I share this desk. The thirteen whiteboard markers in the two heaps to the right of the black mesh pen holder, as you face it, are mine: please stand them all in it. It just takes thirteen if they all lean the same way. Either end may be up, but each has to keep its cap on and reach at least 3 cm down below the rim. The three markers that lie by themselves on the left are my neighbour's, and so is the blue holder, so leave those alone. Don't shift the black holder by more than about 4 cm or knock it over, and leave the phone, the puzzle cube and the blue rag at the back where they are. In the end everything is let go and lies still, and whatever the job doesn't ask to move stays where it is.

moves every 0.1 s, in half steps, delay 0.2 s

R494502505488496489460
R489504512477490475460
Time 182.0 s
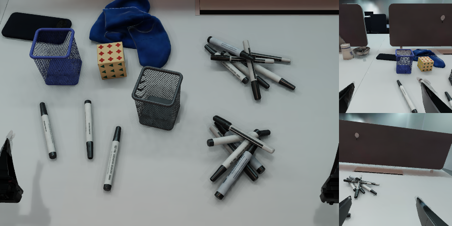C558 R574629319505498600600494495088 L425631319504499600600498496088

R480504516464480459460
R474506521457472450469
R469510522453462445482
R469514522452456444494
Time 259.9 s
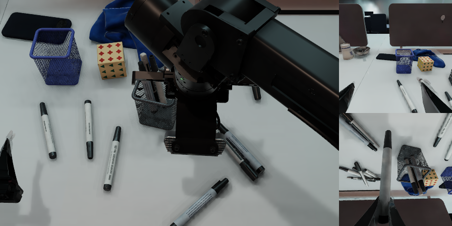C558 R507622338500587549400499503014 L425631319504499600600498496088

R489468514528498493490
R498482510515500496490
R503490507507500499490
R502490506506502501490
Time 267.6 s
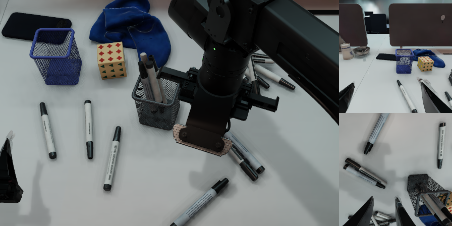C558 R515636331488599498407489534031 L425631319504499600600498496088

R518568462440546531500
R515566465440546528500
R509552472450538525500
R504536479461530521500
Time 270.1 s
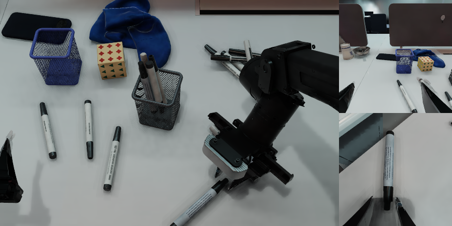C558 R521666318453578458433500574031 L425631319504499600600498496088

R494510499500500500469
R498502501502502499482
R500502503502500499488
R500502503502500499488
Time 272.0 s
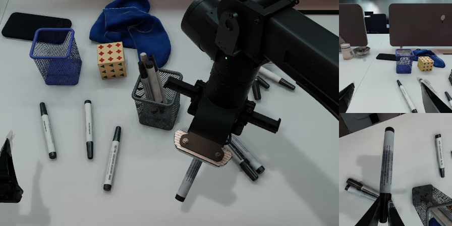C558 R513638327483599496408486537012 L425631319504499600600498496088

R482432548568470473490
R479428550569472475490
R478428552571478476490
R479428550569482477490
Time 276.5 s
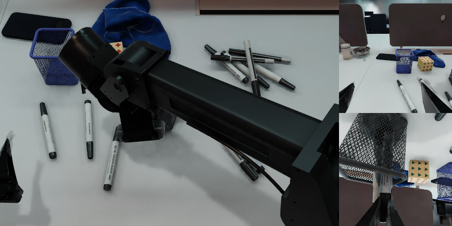C558 R485641358506572570401511497012 L425631319504499600600498496088

hold
R498498501497500503514
R500498500498500501509
R500500500498500501506
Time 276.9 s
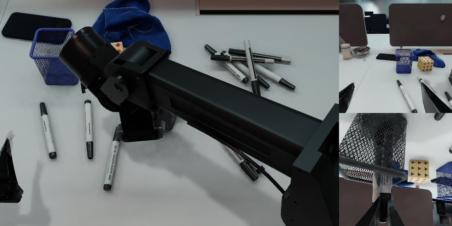C558 R485641359505572569401510497013 L425631319504499600600498496088

hold
hold
hold
R499470496
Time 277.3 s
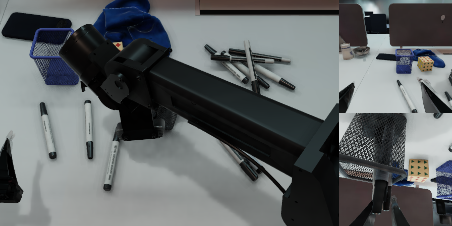C558 R485640359505572569401510497021 L425631319504499600600498496088

R498438491
R506428472499510508500
R514444450498518517500
R533472461499536534509
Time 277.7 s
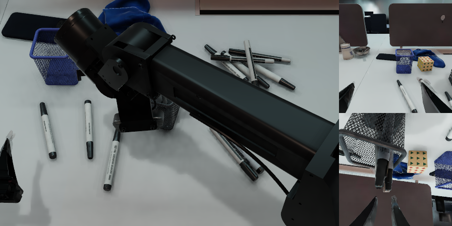C558 R485631358503572570400507497021 L425631319504499600600498496088

R544486485502552553509
R549504504504560562505
R548512512502560566500
R544510513503560567500
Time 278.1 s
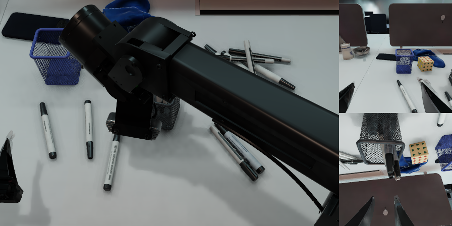C558 R491626352503573569403485520029 L425631319504499600600498496088

R540508511504560569500
R541512513503558567500
R543516514503558567500
R541518516503558567500
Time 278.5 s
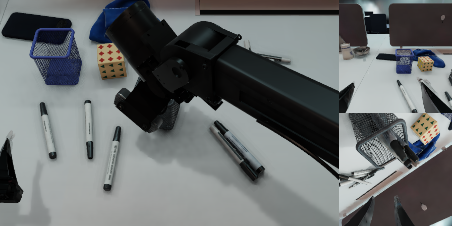C558 R502628355501572569430451552029 L425631319504499600600498496088

R541520516504558569500
R540524514504556569500
R541524516504556569500
R539528517504556569500
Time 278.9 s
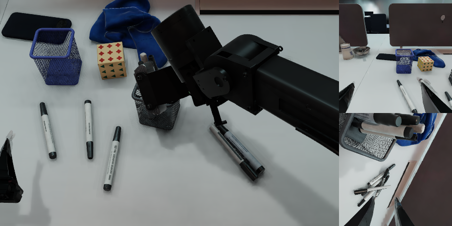C558 R513633357499571570477432569029 L425631319504499600600498496088

R539530517504556569500
R539532517504554569500
R539534517505554570500
R539536517505552570500
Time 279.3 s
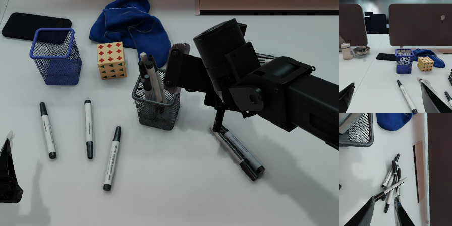C558 R523640358497569572529432567029 L425631319504499600600498496088

R541538518505552570500
R541538518505550570500
R541538518507550569500
R538534518506546567500
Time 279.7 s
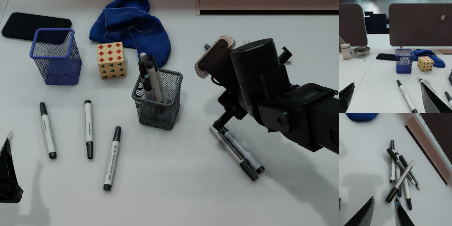C558 R533649360495567574573452548029 L425631319504499600600498496088

R536532519507544566500
R527528517506534555500
R519524513504526543500
R506510511505514525500
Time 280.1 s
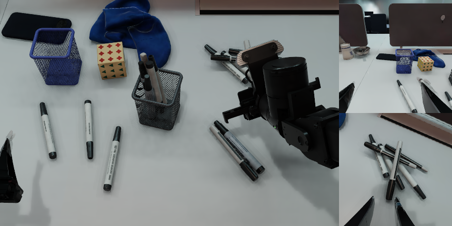C558 R542657362493562578596484522029 L425631319504499600600498496088

R498502507503506513500
R495500504
R495502504
R497502503
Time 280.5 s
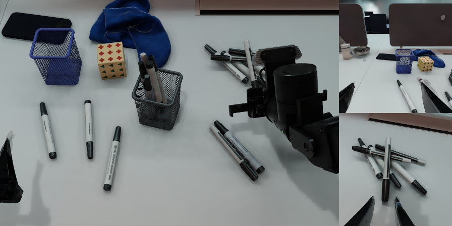C558 R545659363492560579599497512029 L425631319504499600600498496088

R497502503
R495502504
R497502503
R497502503
R495502504
R495502504
R497502503
R497502503
R497502503
R497502503
R497502503
R497502503
hold
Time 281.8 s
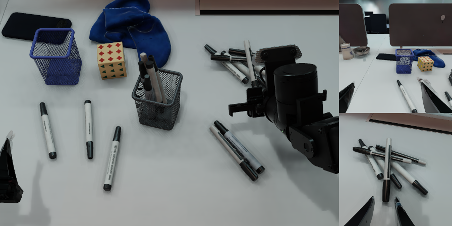C558 R545659363492560580599498512029 L425631319504499600600498496088

hold
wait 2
R498518510507500499495
R496536521513500500495
R497542525512500498500
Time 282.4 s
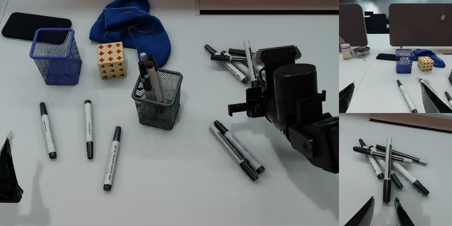C558 R544659363491559580599499512028 L425631319504499600600498496088

R497528528510500500500
R498520530507500499500
R497518531
R499510518504500499475
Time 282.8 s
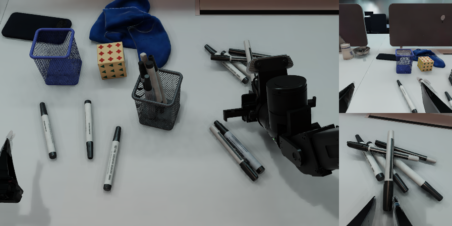C558 R543668367491556583599499512025 L425631319504499600600498496088

R501500507503500497475
R501496504502498499485
R501498502502498499485
R501498502502500499485
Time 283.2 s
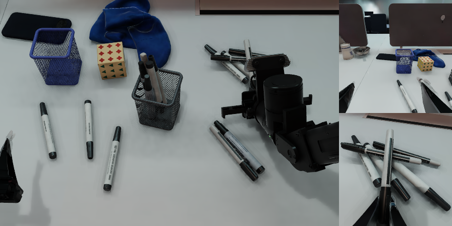C558 R543670370491554583599499512016 L425631319504499600600498496088

hold
hold
R501466492500498497490
R502434483501498494490
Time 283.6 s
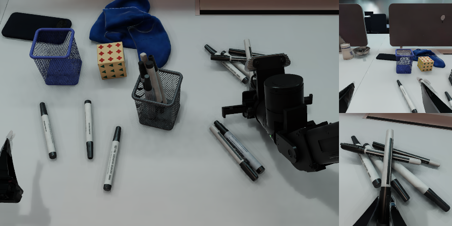C558 R543670370491554584599499512016 L425631319504499600600498496088

R498422478499484473490
R491436474495470450490
R489452470491458432490
R490458469492452427490
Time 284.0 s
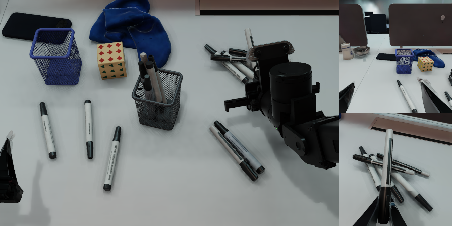C558 R543658368491554583598490518016 L425631319504499600600498496088

R492462471492450424490
R490462472494448423490
R489464473494446423490
R490464472495444424490
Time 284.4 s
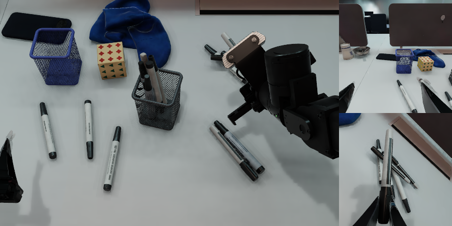C558 R540649364491562578575453546016 L425631319504499600600498496088

R490466472496442426490
R489466473495442427490
R484464474495442427490
R483464473496440428490
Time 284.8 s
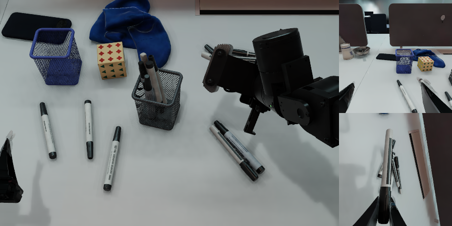C558 R536642360492567574527430566015 L425631319504499600600498496088

R482462471496440428490
R479462471495440430490
R473460470496440431490
R472466469493440431490
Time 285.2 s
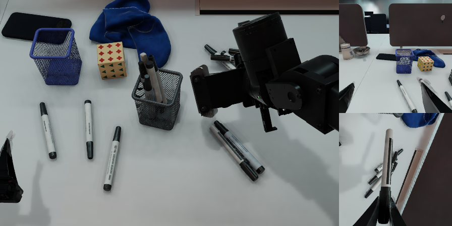C558 R531634356494571570470432567015 L425631319504499600600498496088

R465466466493440431490
R459462466494440433490
R450460463494442435490
R445460464494444438490
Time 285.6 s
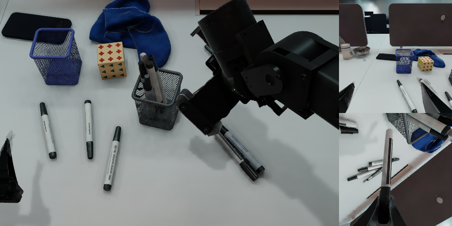C558 R522626351496574567425454547015 L425631319504499600600498496088

R445462464495446440490
R448462465495448440490
R462470472495460450490
R477478478496468460490
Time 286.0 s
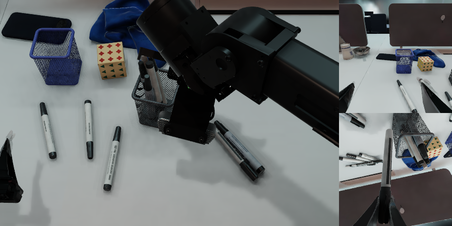C558 R508618345498577564402485515015 L425631319504499600600498496088

R497490487497484474490
R508496491499494486490
R512500496501498492490
R512498498501498494490
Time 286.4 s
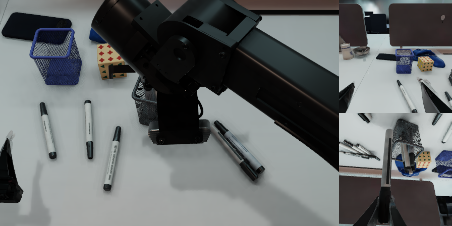C558 R502614342501578563400503498015 L425631319504499600600498496088

R509496498
R509494498
R509494498
R509494498
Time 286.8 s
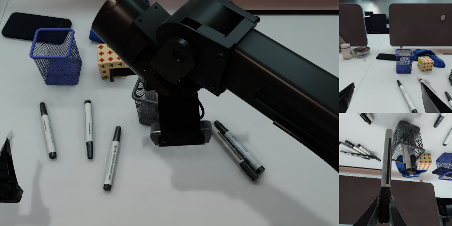C558 R502615341501578562400504497015 L425631319504499600600498496088

R509494498
R509494498
R509494498
R509494498
R509494498
R509494498
R509494498
R509494498
R507496499
R504498499
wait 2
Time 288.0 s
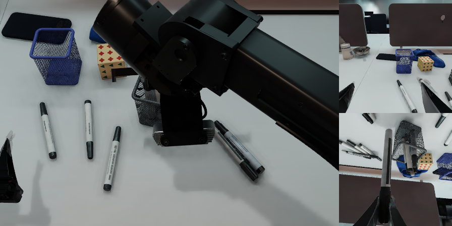C558 R503615341502578563400505497015 L425631319504499600600498496088

R494502531500500497490
R484504562501500494490
R476512579
R475520574499498496490
R473514558501498502490
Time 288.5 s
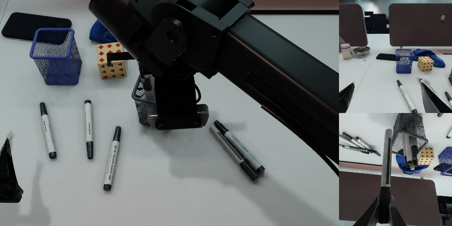C558 R501613349503577564400506498015 L425631319504499600600498496088

R469510548503498503490
R470516540
R476526535
R485544520493498498490
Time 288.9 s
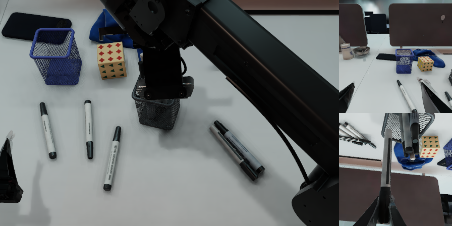C558 R496615361503575566400506498015 L425631319504499600600498496088

R492556506491498495490
R493562501492496496490
R491564502
R492558506
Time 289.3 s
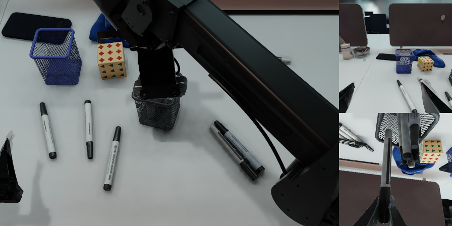C558 R495623364506577563400509498015 L425631319504499600600498496088

R491554508502500506490
R491550505
R493548503
R493524503
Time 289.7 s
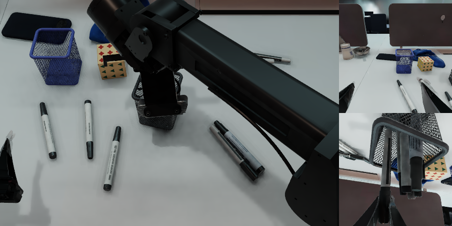C558 R495636365507578562401511497015 L425631319504499600600498496088

R493504503
R494496502
R496498501
R496498501
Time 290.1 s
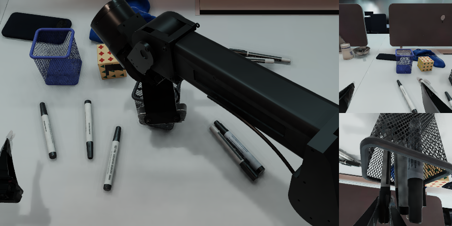C558 R495641365506578562401510497015 L425631319504499600600498496088

R496498498
R496498498
R494498499
R494500499
R496500498
R496498498
R494500499
R494498499
R496498498
R496500498
R496500498
R496500498
R496500498
R494498499
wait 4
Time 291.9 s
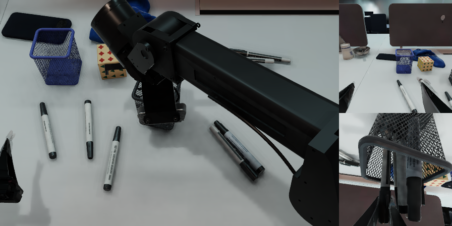C558 R494641365505578562400509497015 L425631319504499600600498496088

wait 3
R502502499500500500514
R502502499500500500509
R500502500500500500506
hold
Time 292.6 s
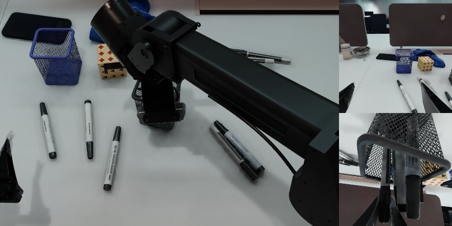C558 R494641365505578562400509497020 L425631319504499600600498496088

hold
hold
R500470497
R499438496
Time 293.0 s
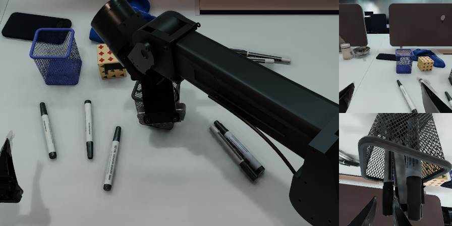C558 R494641365505578562400509497024 L425631319504499600600498496088

R503428469499508506500
R512442442496514511500
R528476436493532529500
R542494448494548546500
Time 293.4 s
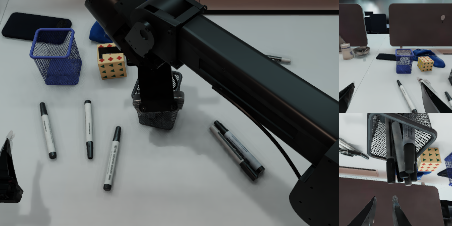C558 R494629362503578563400505499024 L425631319504499600600498496088

R543516460491558556500
R542524469492560560500
R540524470492560560500
R539522471492560560500
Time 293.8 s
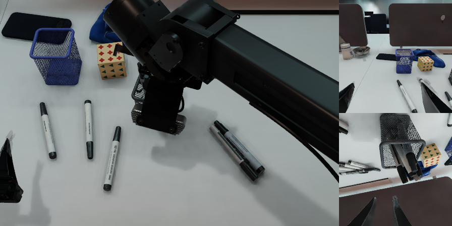C558 R502628352500581559406480527024 L425631319504499600600498496088

R537524473491560559500
R539528471490562557500
R539530471488562558500
R537530470488560558500
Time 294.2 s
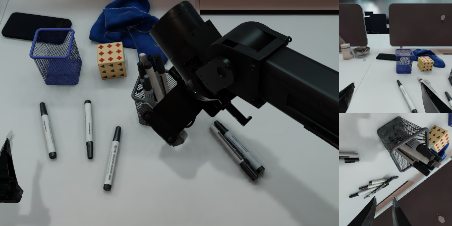C558 R511632346493582556434454560024 L425631319504499600600498496088

R536530471488560558500
R537532473485560558500
R537534473483560558500
R535534474483560558500
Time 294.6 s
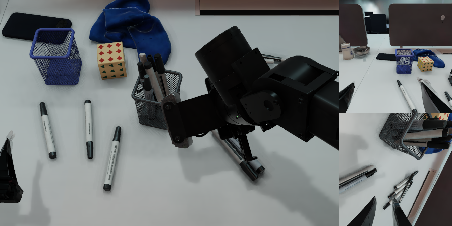C558 R520637339486583554479444580024 L425631319504499600600498496088

R534536472481558556500
R536536471481558556500
R536538471481556556500
R536538471480556558500
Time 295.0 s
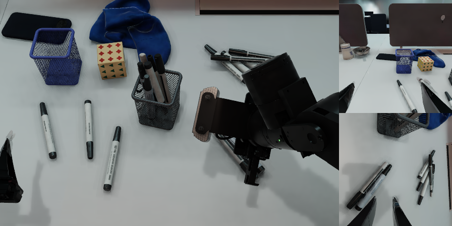C558 R530644333478582552529454584024 L425631319504499600600498496088

R533534474479554553500
R531532475478550552500
R523526481483540542500
R516520485486530534500
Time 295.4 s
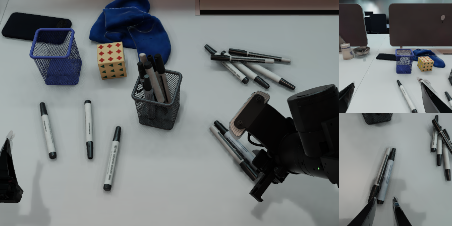C558 R539652327470580551568480571024 L425631319504499600600498496088

R503510495494516521500
R497504500498506510500
R496502501
R497502500
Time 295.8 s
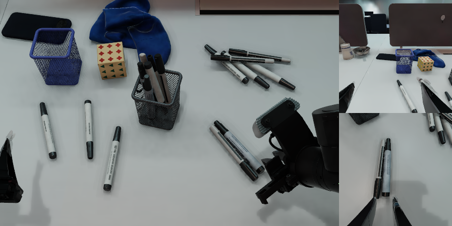C558 R542655324466579551581497559024 L425631319504499600600498496088

R497504500
R497504500
R497504500
R497504500
R497504500
R497504500
hold
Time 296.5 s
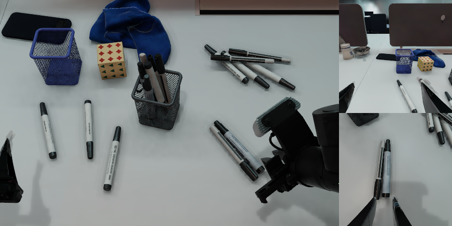C558 R542655325465578552581497558024 L425631319504499600600498496088

hold
hold
R509526485
R519550469
R520556468
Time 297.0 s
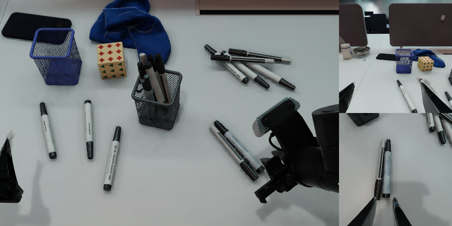C558 R542656324465578552581498558024 L425631319504499600600498496088

R513544481
R506534495
R501532502
R491520515
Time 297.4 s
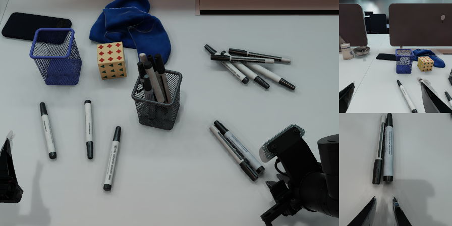C558 R545666318465579550582500558024 L425631319504499600600498496088

R483508524
R481498531
R484500531
R484500531
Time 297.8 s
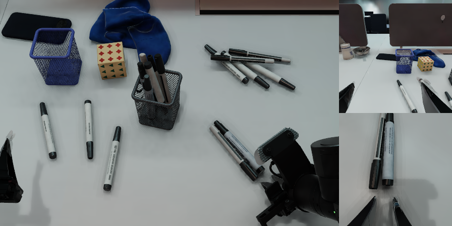C558 R543670321464578551581499559024 L425631319504499600600498496088

R483500529
R484500528
R484502528
R492502519500502500476
